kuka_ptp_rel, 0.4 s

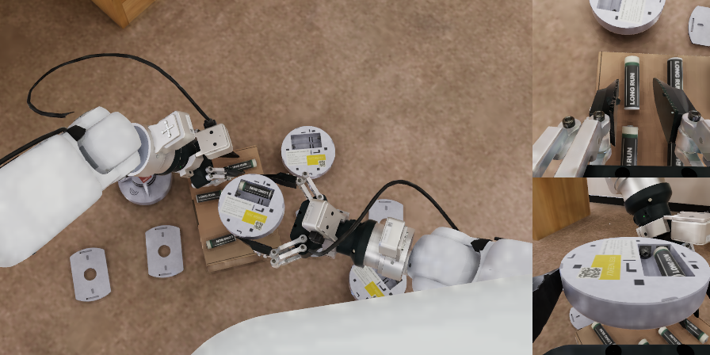R joints -40 47 -47 83 32 31 -5, 365 23 216, 49 85 -17, 87 -50 1, 97. L joints 7 -59 67 -60 -37 3 32, 473 28 89, 6 -58 -81, -99 -10 0, 31. Camera 102 37 1192, 30 -5 -95, -16 -99 0

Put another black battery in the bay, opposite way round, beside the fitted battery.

R: GRIP(56.3)
L: PTP_REL {A1 0.85, A2 -2.42, A3 0.15, A4 3.41, A5 0.09, A6 -1.01, A7 -0.20}
L: GRIP(27.2)
